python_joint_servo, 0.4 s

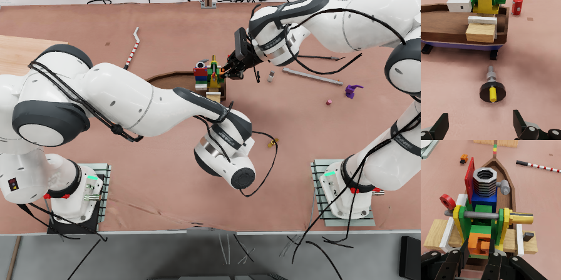R joints 44 12 -2 -129 82 148 -119, 411 -58 170, 1 71 -71, 100 -1 0, 29. L joints -67 30 -24 -112 59 113 -135, 155 -38 103, 65 12 -75, 14 -99 -4, 86. Camera -225 8 1027, 37 -1 -93, -2 -100 0
right.servo_j([0.776, 0.212, -0.038, -2.255, 1.436, 2.592, -2.071])
right.gripper.move(0.029)
left.servo_j([-1.164, 0.526, -0.419, -1.958, 1.035, 1.976, -2.361])
left.gripper.move(0.086)

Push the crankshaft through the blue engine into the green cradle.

right.gripper.move(0.000)
left.servo_j([-1.207, 0.620, -0.383, -1.878, 1.099, 1.947, -2.423])
